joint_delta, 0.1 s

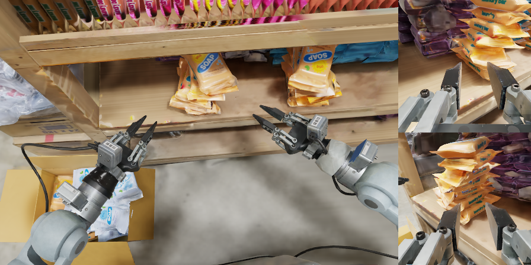R joints -133 17 95 143 88 -6 -4, 406 -126 103, 74 67 -11, 66 -74 -12, 30. L joints 134 -11 -99 -139 -90 9 4, 431 134 102, 73 -67 -13, -66 -74 9, 29. Camera 174 64 772, 30 -6 -95, -19 -98 0

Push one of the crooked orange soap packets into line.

R503465492502500521560498 L501530509505504473468499
